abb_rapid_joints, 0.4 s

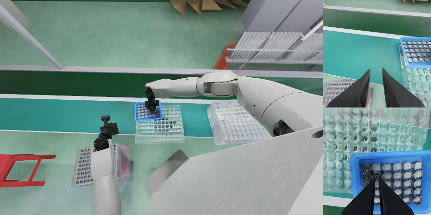R joints -45 -35 77 67 21 28 69, 526 -167 73, -29 18 -94, 54 84 0, 8. L joints 1 19 -20 -90 8 34 15, 592 118 143, 65 -39 -65, -52 -86 0, 28. Torso joints -158. Base. Head -38 63. Camera 185 10 900, 35 -27 -90, -62 -78 -1
T_ROB_R: MoveAbsJ [-44.9,-35.2,77.3,66.8,20.6,28.4,69.2], vmax, fine, tool0;
T_ROB_R: g_MoveTo 7.9;
T_ROB_L: MoveAbsJ [1.1,18.8,-19.8,-90.1,8.2,34.2,14.8], vmax, fine, tool0;
T_ROB_L: g_MoveTo 28.4;
Set_torso [-158.0];
Set_base [0.0,0.0,0.0];
Set_head [-37.8,63.1];

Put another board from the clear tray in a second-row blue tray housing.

T_ROB_R: MoveAbsJ [-44.8,-35.0,77.4,66.3,20.8,28.4,68.9], vmax, fine, tool0;
T_ROB_R: g_MoveTo 0.0;
T_ROB_L: g_MoveTo 30.1;
